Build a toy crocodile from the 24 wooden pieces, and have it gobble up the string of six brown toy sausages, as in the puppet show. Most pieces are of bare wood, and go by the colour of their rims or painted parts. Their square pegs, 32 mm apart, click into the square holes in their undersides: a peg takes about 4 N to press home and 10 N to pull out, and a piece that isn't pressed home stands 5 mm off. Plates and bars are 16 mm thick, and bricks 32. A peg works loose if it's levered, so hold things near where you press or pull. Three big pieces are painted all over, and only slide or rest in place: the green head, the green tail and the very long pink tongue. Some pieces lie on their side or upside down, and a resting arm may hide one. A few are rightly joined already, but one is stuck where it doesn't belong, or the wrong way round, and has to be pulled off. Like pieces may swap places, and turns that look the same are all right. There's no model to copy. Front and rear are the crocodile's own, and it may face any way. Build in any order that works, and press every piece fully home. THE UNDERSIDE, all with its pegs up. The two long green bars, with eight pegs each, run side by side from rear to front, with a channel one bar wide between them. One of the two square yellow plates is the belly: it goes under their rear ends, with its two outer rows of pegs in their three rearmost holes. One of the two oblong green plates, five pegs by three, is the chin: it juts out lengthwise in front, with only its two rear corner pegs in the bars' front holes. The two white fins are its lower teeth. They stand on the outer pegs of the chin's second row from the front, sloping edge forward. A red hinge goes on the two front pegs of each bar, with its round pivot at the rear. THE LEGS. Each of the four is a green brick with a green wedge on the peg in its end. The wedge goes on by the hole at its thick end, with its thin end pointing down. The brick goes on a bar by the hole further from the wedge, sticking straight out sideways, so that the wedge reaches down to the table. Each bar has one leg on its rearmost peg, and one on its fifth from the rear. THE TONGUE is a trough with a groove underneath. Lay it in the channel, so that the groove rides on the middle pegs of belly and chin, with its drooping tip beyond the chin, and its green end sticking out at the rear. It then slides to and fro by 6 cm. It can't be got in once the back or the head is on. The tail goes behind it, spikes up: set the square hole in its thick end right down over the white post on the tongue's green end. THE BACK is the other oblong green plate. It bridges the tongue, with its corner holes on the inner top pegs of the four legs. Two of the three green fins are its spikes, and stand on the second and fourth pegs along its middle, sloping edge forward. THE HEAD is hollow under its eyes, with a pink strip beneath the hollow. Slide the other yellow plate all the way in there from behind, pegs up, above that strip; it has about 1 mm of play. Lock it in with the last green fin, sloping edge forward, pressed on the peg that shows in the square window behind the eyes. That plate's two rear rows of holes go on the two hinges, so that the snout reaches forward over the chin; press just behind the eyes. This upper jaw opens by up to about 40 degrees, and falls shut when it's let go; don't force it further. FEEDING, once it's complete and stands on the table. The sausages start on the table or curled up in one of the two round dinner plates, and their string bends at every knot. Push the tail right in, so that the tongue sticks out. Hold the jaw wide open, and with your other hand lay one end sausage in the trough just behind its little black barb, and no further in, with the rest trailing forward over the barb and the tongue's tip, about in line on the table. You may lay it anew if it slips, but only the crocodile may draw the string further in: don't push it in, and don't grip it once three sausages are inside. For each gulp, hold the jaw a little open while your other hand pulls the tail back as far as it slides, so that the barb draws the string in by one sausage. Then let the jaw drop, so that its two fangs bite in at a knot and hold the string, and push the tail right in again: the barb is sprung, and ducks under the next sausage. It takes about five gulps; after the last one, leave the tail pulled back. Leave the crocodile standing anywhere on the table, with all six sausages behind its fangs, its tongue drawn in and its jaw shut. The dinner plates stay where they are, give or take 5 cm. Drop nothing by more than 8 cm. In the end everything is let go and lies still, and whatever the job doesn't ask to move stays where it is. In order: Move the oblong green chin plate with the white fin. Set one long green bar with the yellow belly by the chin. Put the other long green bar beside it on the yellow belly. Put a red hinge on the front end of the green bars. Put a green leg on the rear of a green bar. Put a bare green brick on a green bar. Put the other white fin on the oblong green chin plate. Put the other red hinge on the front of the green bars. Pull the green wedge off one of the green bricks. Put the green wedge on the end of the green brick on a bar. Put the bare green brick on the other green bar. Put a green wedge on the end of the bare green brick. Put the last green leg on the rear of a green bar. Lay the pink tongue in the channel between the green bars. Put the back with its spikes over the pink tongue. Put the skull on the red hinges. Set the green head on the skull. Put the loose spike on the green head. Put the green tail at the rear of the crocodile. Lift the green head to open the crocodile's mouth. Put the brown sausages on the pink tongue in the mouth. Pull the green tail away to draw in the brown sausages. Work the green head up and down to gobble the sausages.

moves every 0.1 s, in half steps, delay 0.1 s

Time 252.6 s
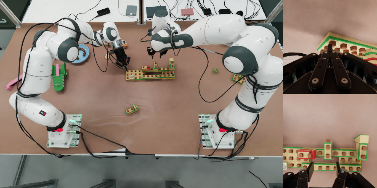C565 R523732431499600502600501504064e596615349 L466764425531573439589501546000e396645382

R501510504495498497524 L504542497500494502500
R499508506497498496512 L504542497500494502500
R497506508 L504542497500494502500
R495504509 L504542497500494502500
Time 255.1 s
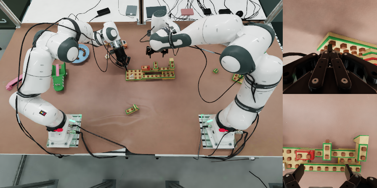C565 R523734431501600500600499505088e595616350 L466763426531573439589501546000e396645382

L480400533
L475378536498500502540
L473366534499498504540
L477398521499498504540
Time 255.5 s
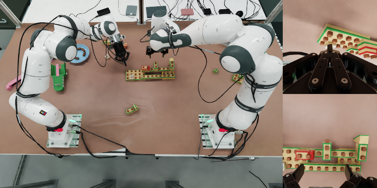C565 R523734431501600500600499505088e595616350 L465750431531572438590499544013e394643382

L483436508501496504540
L490470497499496504540
L493488491497496505540
L492492489497496505539
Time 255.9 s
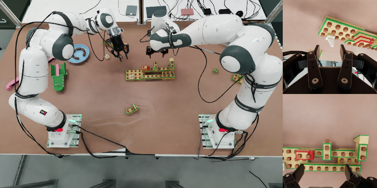C565 R523734431501600500600499505088e595616350 L464743433531573439590499544060e393640381

L493492491497496505527
L493494491499496504516
L493492493
L495492493
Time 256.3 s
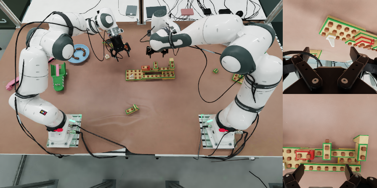C565 R523733431501600500600499505088e595616350 L463743433530573438589501545088e393640380

L495492495
L498492498
L500496500
hold
